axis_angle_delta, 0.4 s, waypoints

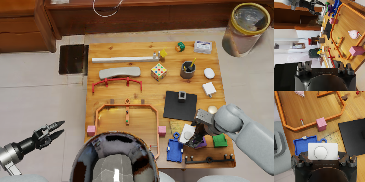R 323 -249 94, 12 32 -94, 94 -35 0, 86. L 307 250 240, 60 -75 -29, -19 22 -96, 66. Camera -64 -32 1318, 44 0 -90, 0 -100 0

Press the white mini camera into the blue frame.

right position: -1.8 2.1 -1.2; rotation: -0.77 0.16 0.61 9.2; gripper: 4.6
left position: 0.0 0.7 0.3; rotation: 0.70 0.20 0.68 0.5; gripper: 6.7
